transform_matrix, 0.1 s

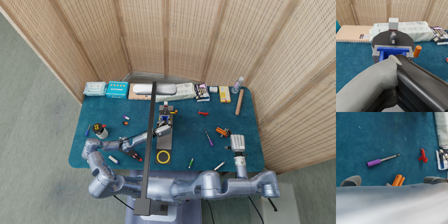R 325 -404 194, 45 40 -80, 87 0 49, 96, tips -13 75 142, -19 157 146, -29 85 92, -45 83 82, -60 78 70. L 436 0 179, 87 0 -49, 2 -100 4, 39, tips -2 90 120, 16 122 145, 19 65 66, 34 65 59, 50 71 53. Camera -83 -48 1322, 46 2 -89, 5 -100 0
right matrix: -0.201 0.872 0.446 0.325 0.914 0.004 0.405 -0.404 0.351 0.489 -0.798 0.194; gripper: 0.096; thumb: -0.013 0.075 0.142; index: -0.019 0.157 0.146; middle: -0.029 0.085 0.092; ring: -0.045 0.083 0.082; little: -0.060 0.078 0.070
left matrix: 0.488 0.020 0.873 0.436 0.042 -0.999 0.000 0.000 0.872 0.037 -0.488 0.179; gripper: 0.039; thumb: -0.002 0.090 0.120; index: 0.016 0.122 0.145; middle: 0.019 0.065 0.066; ring: 0.034 0.065 0.059; little: 0.050 0.071 0.053

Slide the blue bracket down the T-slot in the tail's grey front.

left matrix: 0.486 0.021 0.874 0.435 0.042 -0.999 0.001 0.000 0.873 0.036 -0.486 0.178; gripper: 0.056
